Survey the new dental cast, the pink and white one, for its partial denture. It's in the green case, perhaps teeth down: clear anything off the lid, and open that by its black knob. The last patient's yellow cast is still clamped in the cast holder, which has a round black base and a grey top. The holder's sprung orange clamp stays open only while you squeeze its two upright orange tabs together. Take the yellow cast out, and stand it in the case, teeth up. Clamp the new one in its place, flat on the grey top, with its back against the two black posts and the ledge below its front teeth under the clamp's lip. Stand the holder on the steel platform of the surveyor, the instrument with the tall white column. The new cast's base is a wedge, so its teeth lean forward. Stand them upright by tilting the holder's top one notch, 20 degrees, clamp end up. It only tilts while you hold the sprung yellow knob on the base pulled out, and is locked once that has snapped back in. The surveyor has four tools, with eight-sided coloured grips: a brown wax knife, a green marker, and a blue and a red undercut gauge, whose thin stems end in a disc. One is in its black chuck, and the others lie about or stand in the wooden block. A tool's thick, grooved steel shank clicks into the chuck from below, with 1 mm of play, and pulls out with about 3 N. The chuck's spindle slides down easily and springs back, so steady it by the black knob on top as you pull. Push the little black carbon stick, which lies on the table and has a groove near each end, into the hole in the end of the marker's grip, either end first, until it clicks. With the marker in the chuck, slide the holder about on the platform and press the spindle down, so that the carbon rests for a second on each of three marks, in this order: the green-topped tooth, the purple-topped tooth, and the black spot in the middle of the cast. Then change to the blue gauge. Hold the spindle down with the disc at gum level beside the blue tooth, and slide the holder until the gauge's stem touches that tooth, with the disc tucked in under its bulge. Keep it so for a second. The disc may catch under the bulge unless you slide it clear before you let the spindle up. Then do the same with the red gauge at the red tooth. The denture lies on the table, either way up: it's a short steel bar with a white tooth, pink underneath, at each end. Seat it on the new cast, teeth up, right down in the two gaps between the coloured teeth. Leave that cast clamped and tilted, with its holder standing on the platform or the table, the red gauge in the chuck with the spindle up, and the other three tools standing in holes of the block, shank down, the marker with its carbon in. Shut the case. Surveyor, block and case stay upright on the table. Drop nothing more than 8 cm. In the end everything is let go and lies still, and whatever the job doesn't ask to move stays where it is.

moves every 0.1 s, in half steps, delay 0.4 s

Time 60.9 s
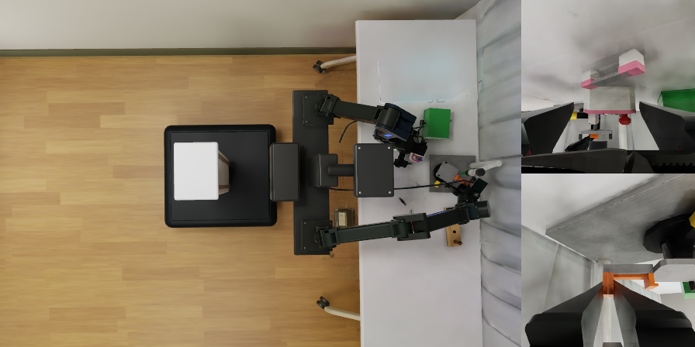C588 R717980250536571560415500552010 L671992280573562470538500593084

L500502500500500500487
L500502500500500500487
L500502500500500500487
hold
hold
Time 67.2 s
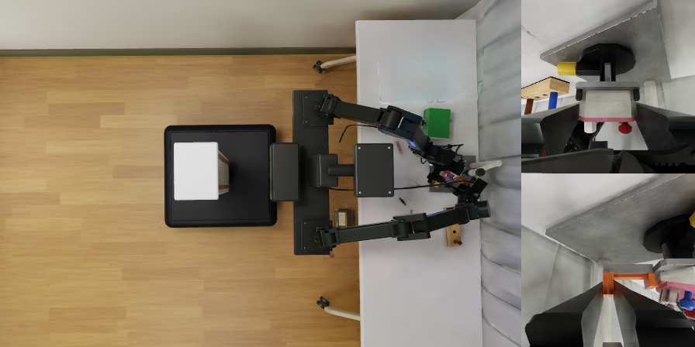C588 R717980250536571560415500552010 L699978261567562460551500586064

L497504502
L497504502
L497504502
hold
hold
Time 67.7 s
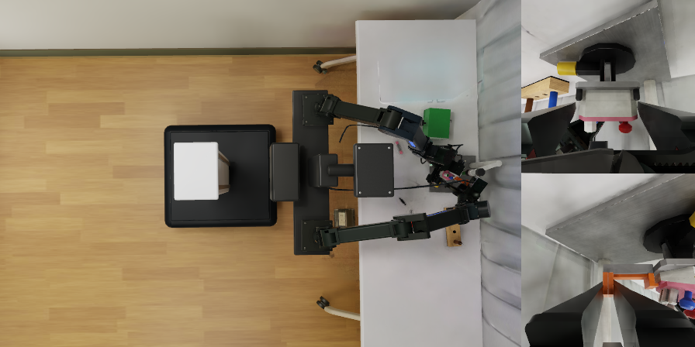C588 R717980250536571560415500552010 L699978261568562459551500586080

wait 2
R498500501500500500514
R497500502500500500508
R497500502500502500505
R498502497
R498504497497502500521 L488502507495500491505
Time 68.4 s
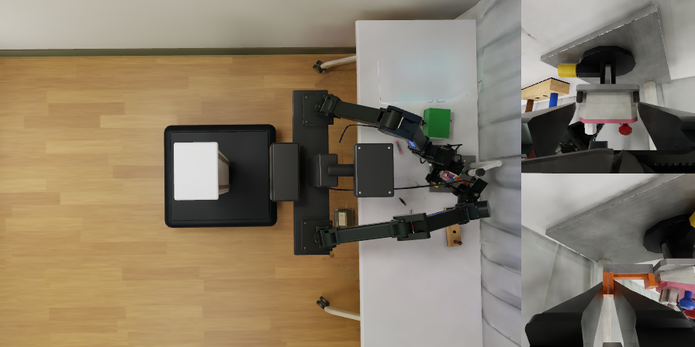C588 R717980251536571560415500552011 L699979261567562460551500586080

R498506497497500500521 L474504516489500480505
R498506494496502501512 L471498518484500474500
R498508491 L476486514481502469500
R493496475 L490484503485502478500
R490484462 L499490498494502489500
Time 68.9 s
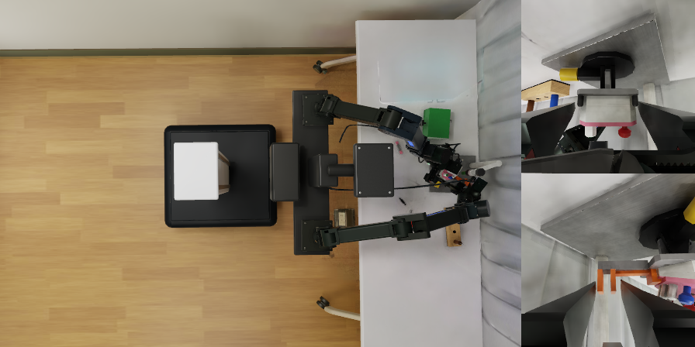C588 R716979252537570561415499552033 L696980263569560459551500586083

R491474456 L502494496
R493484469
R489492480
R488494484
R492490481
